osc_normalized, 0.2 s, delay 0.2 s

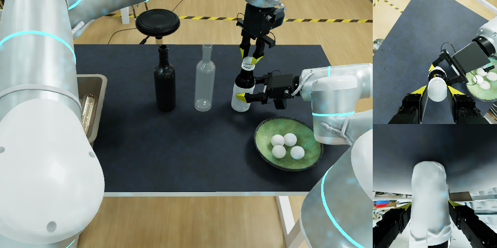R 820 -182 74, 31 86 -41, -94 35 1, 65. L 815 -191 203, 0 0 -100, -83 -56 0, 39. Camera 44 17 789, 66 -2 -75, -1 -100 1

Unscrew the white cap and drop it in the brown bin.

[0.000, 0.000, 0.000, 0.000, 0.000, 0.000, 0.42, -0.001, -0.004, 0.028, 0.001, -0.006, 0.332, 1.00]
